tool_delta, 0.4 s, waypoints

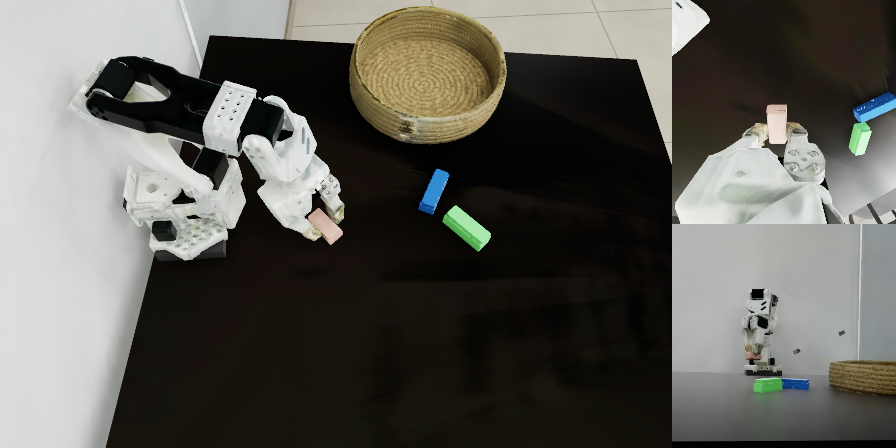R -9 484 265, 27 96 -8, 76 -17 62, 17. Camera 553, 0 88 47, 100 0 0

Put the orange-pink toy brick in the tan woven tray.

R562643483472513495483
